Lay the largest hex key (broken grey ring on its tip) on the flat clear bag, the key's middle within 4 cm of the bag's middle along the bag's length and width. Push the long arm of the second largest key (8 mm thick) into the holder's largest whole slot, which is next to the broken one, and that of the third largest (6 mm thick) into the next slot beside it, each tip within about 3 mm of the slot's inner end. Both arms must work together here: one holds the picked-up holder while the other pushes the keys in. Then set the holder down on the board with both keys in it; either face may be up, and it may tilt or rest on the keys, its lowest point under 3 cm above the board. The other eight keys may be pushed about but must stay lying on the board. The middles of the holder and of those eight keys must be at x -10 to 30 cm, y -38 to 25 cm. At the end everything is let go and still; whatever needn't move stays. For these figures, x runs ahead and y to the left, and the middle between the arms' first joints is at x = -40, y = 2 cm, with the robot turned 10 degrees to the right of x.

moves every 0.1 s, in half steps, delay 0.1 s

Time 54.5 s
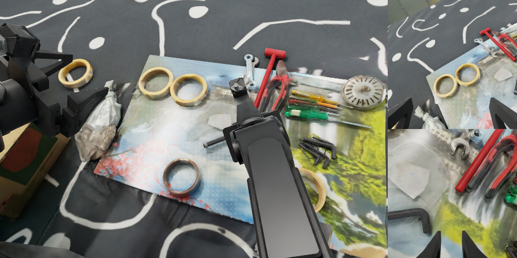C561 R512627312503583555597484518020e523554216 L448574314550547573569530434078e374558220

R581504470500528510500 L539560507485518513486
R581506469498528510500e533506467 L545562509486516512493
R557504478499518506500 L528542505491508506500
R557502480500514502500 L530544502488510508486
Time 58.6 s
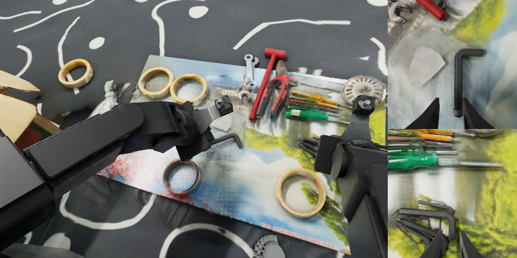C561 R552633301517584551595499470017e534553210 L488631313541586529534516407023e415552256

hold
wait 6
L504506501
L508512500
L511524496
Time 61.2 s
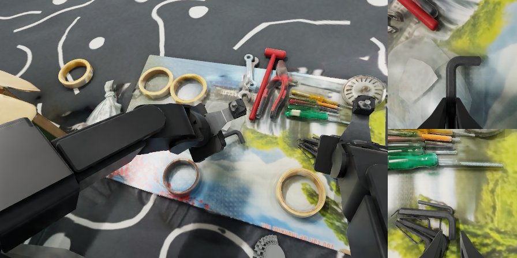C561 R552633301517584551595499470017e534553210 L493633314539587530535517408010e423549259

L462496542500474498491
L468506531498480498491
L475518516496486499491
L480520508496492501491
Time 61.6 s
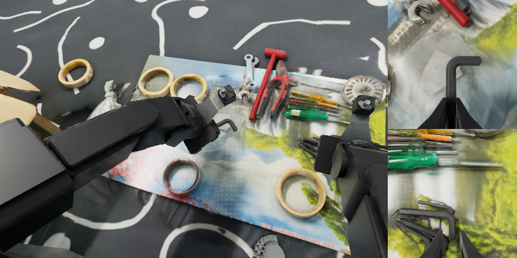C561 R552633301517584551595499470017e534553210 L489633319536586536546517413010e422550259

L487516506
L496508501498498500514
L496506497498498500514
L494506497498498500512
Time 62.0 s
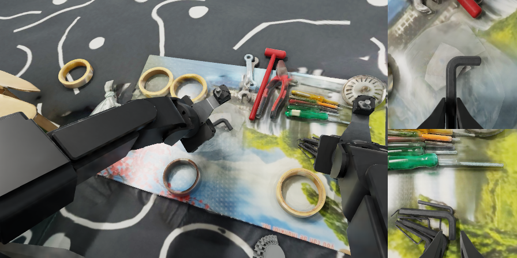C561 R552633301517584551595499470017e534553210 L487634321535586536548517414016e423549261

L494506497
L494506497
L494506497
L494506497
L494498497
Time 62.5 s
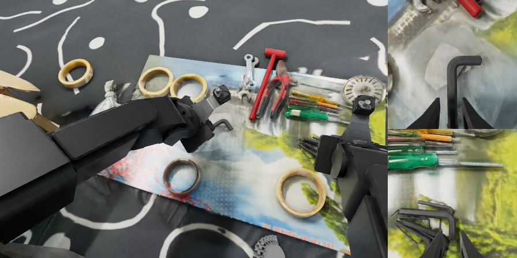C561 R552633301517584551595499470017e534553210 L487635321535586536548516414022e422549261

L496490497
L500468502e469510492
L502456502e459514488
L491460506508504501500
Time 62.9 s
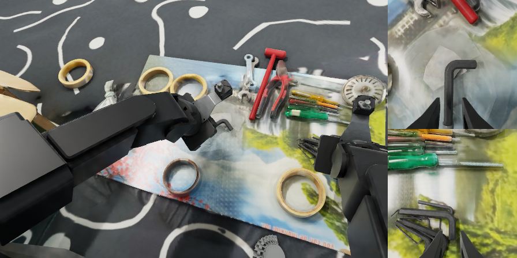C561 R552633301517584551595499470017e534553210 L488631320535587534550513415022e421549260

L495466505
L500480500
L498492502
L490500500
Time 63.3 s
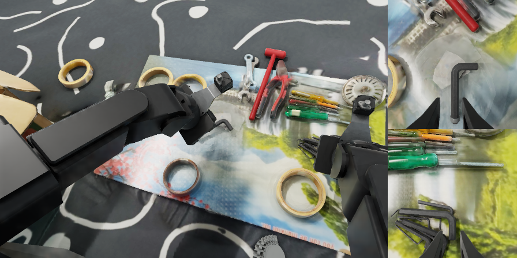C561 R552633301517584551595499470017e534553210 L488626321535586536549516414022e417551258

L490502500
L490502500
L490502500
L490502500
L490502500
L492502499
L496500499
L500498500
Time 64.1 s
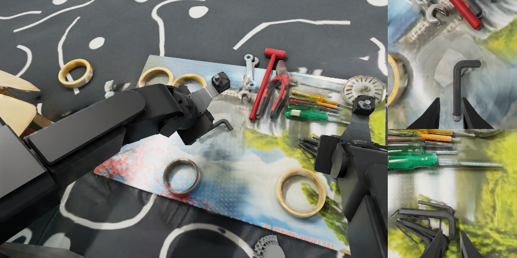C561 R552633301517584551595499470017e534553210 L487626321535586536549516415022e416551258

L500498500
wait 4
Le489486524
Le483468548
L491502506506508509500e486454563
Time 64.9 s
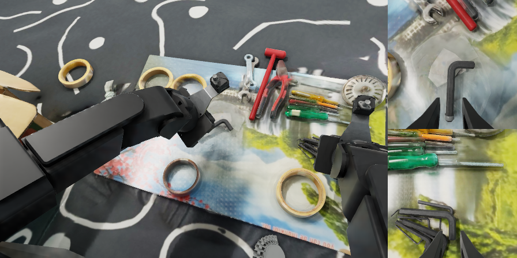C561 R552633301517584551595499470017e534553210 L487627319536587534552511416022e415550260

L500486520507506505500e498446567
L506484520509508504500e510444565
L506490511507508503500e517444558
L500494508507508507500e521446549
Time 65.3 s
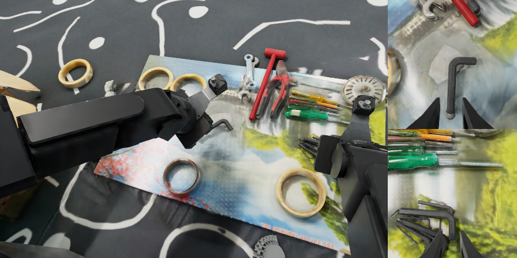C561 R552633301517584551595499470017e534553210 L486627319536587535553512416022e414541271

L500492512507508505500
L504488513506508503500
L502492509
L502492509
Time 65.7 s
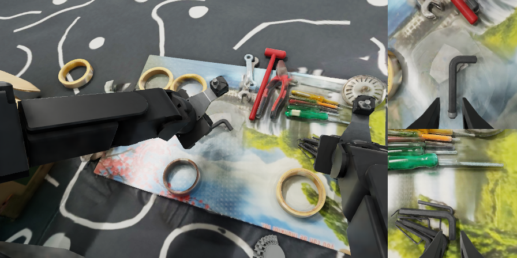C561 R552633301517584551595499470017e534553210 L486627319535587535550514415022e416536276

L502492509
L502492509
L504492509
L504492509
L502492509
L502492509
L502492509
L502492509
L502492509
L503494507
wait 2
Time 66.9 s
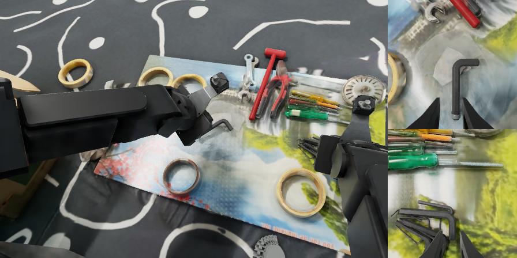C561 R552633301517584551595499470017e534553210 L487626321535586536550515415022e416535276

hold
R500506500
R502512502
R502522502
R502526502
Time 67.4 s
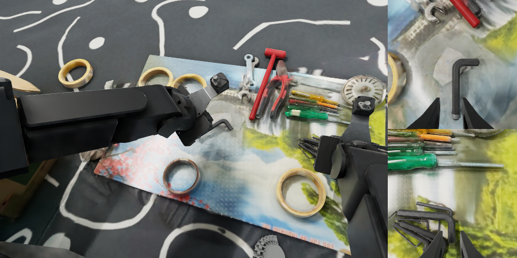C561 R552635301517584552595499470017e535553212 L487626321535587536550515414022e416535276

R499526496
R498524491
R498520491
R497514493
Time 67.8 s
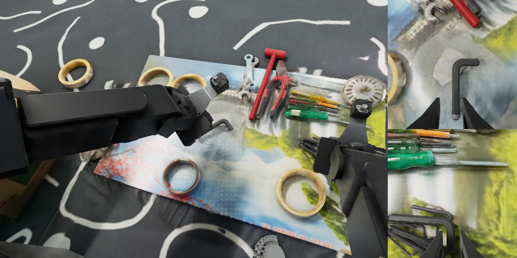C561 R553638302517584552595499469017e535550217 L487626321535587536550515414022e416535276

R498506498500500500483
R498502498500498500483
R496502499500498500493
R500500500500500500493
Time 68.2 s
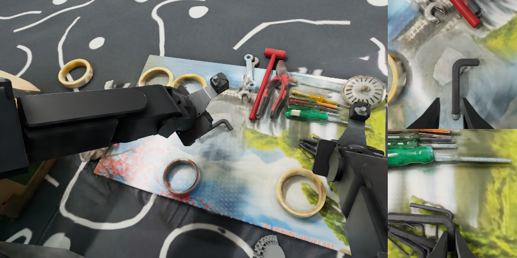C561 R552639302517584552595500470008e535549218 L487626321535587536550515414022e416535276

R500502498498500500493
R500494500 L510500479500504502505
R499488504 L518500461497508504505
R503476505 L533500435495512503513
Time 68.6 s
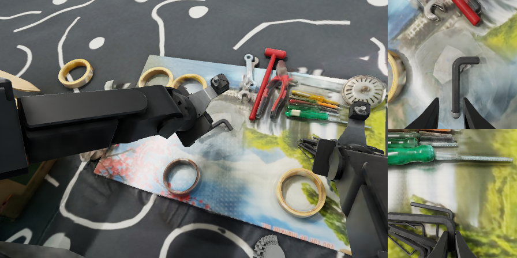C561 R552638302516585551595500470008e535550217 L487626319534587535548516414025e416535276

R506468499 L536500425495514503511
R507466495 L536504415491516502506
R524454490 L534510409491516504512
R539442489 L535506413493516505511
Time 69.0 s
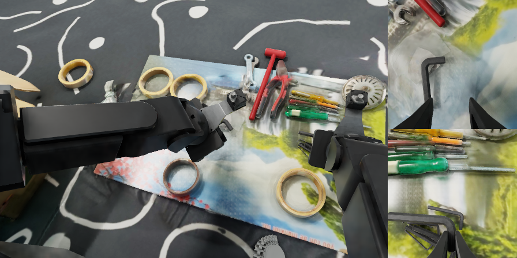C561 R550633303514585550596501471008e534552213 L492625309533589530541516410039e417536276

R547434489505502495493 L541504410491518502506
R537446489505502495493 L548500407491518502511
R528460491505500497493 L543502410491516504511
R521470488 L542502408491516502506
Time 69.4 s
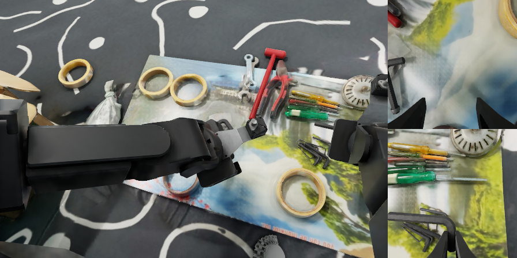C561 R555622303516584551596500471008e537554206 L497626296531592523531514406053e419538274

R521484486 L539502410493516503511
R516494489 L537504409493516505511
R510504488 L539504410491516504506
R508504487 L541502410491516502511
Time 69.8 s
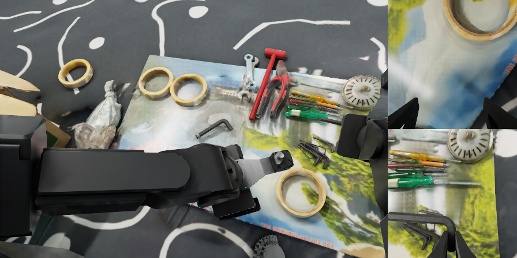C561 R557619302516584552596500470008e538554204 L503626282528594517521511403066e424540271

R508504487 L537502411491516502511
R508506487 L532502415491516504506
R508504487 L524500437493510503500
R509506485 L522502447496508501509
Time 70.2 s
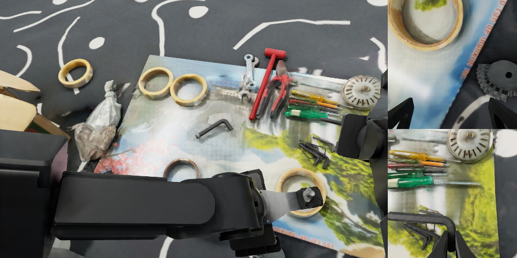C561 R557619302516584552596500470008e538554204 L509627269526596511512508401076e430541268

R508506487 L518506450496508501509
R510504488 L518510448496508501505
R508506487 L515510452495508503500
R508504487 L511510463495506503500
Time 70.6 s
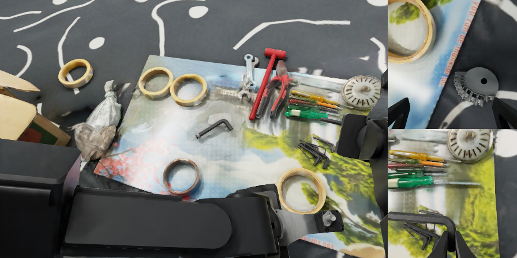C561 R557619302516584552596500470008e538554204 L513626261526596507507506400084e433542266

R509506485 L505510474
R508504487 L499512482
R508506487 L498516479497502504500
R508504487 L499520482
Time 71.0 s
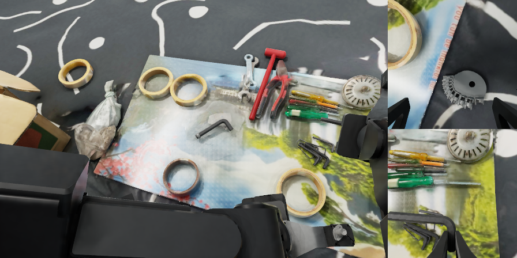C561 R557619302516584552596500470008e538554204 L515627258526597506504505400084e435542264

R508506487 L501522484
R508506487 L499522484
R509506485 L497516485
R509506485 L498510487
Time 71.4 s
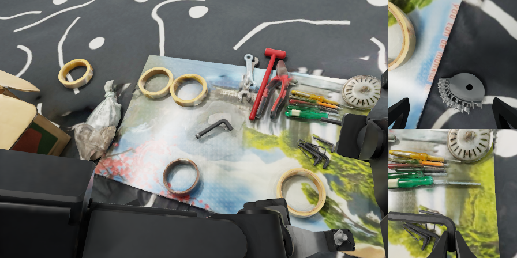C561 R557619302516584552596500470008e538554204 L515629257525597505504505400084e437542263

R508506487 L500508490
R508506487 L498508489
R508506487 L498506489
R509506485 L498506489
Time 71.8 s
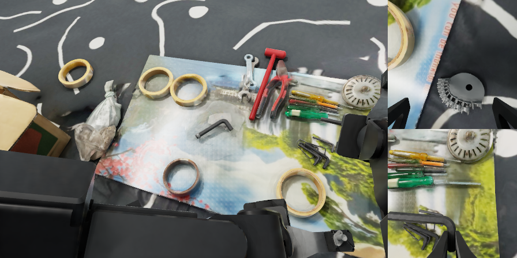C561 R557619302516584552596500470008e538554204 L515629257525597505504505400084e437543263

R509506485 L498506489
R508504487 L498506489
R510500492 L498506487
R509500494 L500506490
R509500494 L501502494
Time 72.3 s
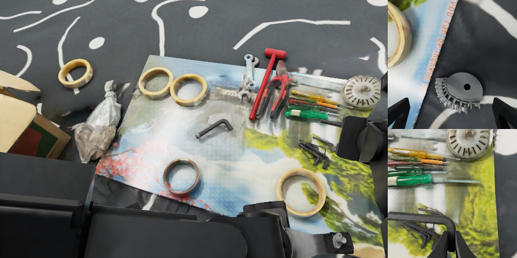C561 R557619302516584552595500470008e538555204 L515630256524597505504504400084e437543263

R509500494
R509500494
R509500494
R507500493
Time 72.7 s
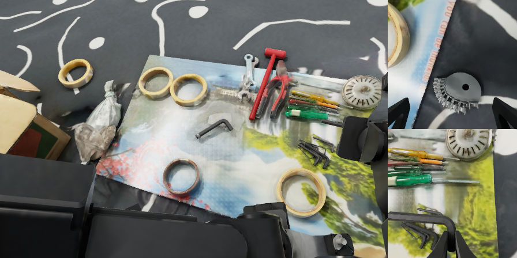C561 R557619302516584551595500470008e538555204 L515630256524597505504504400084e437543262

R503502494
R499504496
hold
hold
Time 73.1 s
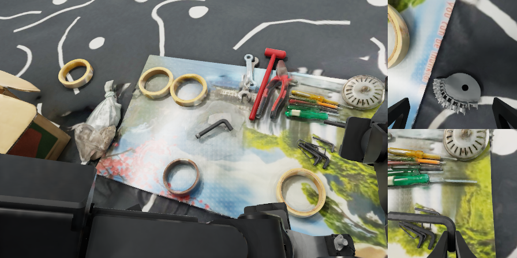C561 R558619301517584551595499470008e538555203 L515630255525597505504504400084e437543262

hold
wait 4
Le517480516
Le536460527
L502496513506508501500e549446534
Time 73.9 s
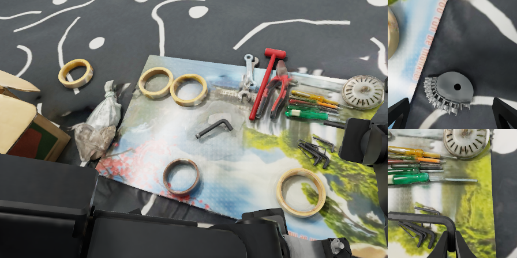C561 R558619301517584551595499470008e538555203 L514632252524597502506501400084e439541263

L510484524506506499500e553438534
L507488518508506500500e554442525
L503492507506506499500e538460513
L504492503504506501500
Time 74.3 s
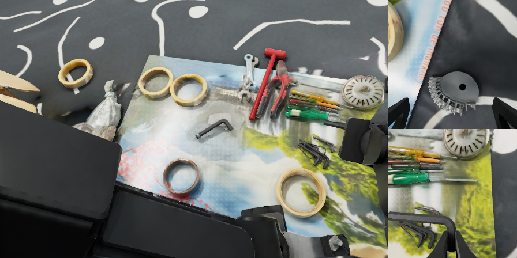C561 R558619301517584551595499470008e538555203 L514632255524597504505503400084e448532267

L504492499
L505492497
L504492499
L504492501
L504492501
L504492501
L504492501
L504492501
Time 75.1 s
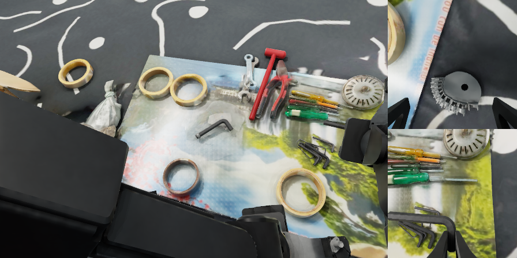C561 R558619301517584551595499470008e538555203 L514632255524597505504504400084e450531268

L504492501
L502494498
hold
hold
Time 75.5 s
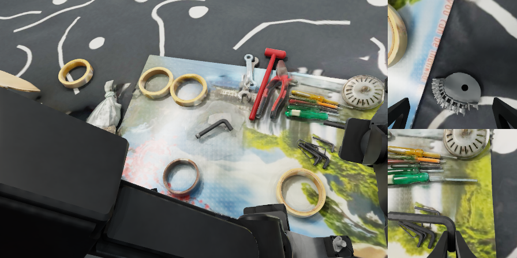C561 R558619301517584551595499470008e538555203 L515631255524597505503504400084e450530268

hold
hold
L496510499500498498500
L494520497501496496500
L491528496500496498491
